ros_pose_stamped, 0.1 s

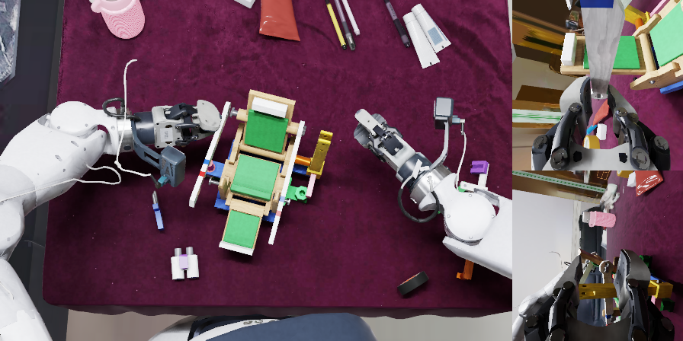R 487 -153 206, 74 65 -15, 2 -26 -97, 42. L 486 98 174, 16 -97 -17, -41 9 -91, 18. Camera 118 21 1326, 24 0 -97, 2 -100 0
right_pose: {position: {x: 0.4872, y: -0.1533, z: 0.2059}, orientation: {x: -0.721, y: 0.240, z: -0.330, w: 0.561}}
right_gripper: {position: 0.0417}
left_pose: {position: {x: 0.4864, y: 0.0978, z: 0.1742}, orientation: {x: 0.213, y: -0.734, z: 0.640, w: 0.079}}
left_gripper: {position: 0.0184}

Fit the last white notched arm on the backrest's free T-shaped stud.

right_pose: {position: {x: 0.4870, y: -0.1531, z: 0.2061}, orientation: {x: -0.721, y: 0.239, z: -0.330, w: 0.561}}
right_gripper: {position: 0.0427}
left_pose: {position: {x: 0.4853, y: 0.0938, z: 0.1743}, orientation: {x: 0.213, y: -0.733, z: 0.641, w: 0.080}}
left_gripper: {position: 0.0000}
